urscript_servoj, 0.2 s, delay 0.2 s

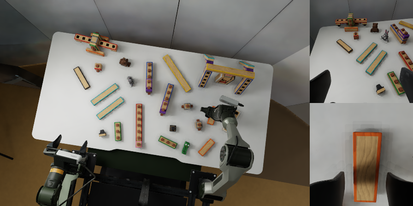R joints 0 118 -61 -2 37 11, 341 -304 29, -1 0 -100, -15 -99 0, 49. L joints -2 0 -28 -1 63 2, 113 298 277, 85 -1 -52, -3 -100 -4, 100. Camera 210 -23 1295, 11 2 -99, 18 -98 0
servoj([-0.0025, 2.0553, -1.0715, -0.0291, 0.6407, 0.1848]) # right
rq_move(130) # right
servoj([-0.0427, -0.0067, -0.4821, -0.0155, 1.0964, 0.0265]) # left
rq_move(0) # left

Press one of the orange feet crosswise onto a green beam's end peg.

servoj([-0.0046, 2.0943, -1.0643, -0.0294, 0.5978, 0.1848]) # right
rq_move(131) # right
